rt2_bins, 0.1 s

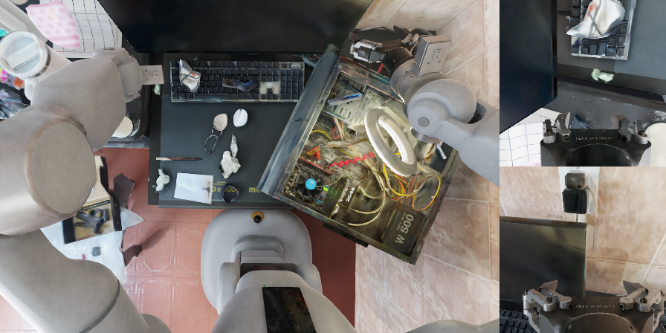R 657 -221 312, 80 12 -59, 16 -99 1, 102. L 590 389 147, 33 23 -91, -93 -7 -36, 67. Camera 295 74 971, 5 -2 -100, 2 -100 2

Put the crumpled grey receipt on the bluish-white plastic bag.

0 128 128 128 128 128 128 0 126 120 128 129 132 114 86
